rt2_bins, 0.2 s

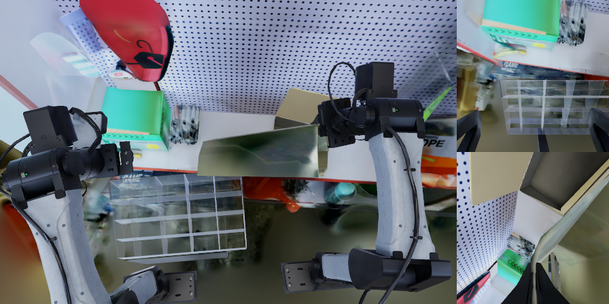R 337 -215 698, 45 28 -85, -87 -9 -49, 4. L 282 280 718, 47 1 -88, 3 -100 1, 98. Camera 12 15 1300, 41 -1 -91, -8 -100 -2

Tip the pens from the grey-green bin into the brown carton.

0 145 138 120 130 126 128 255 128 128 128 128 128 128 0
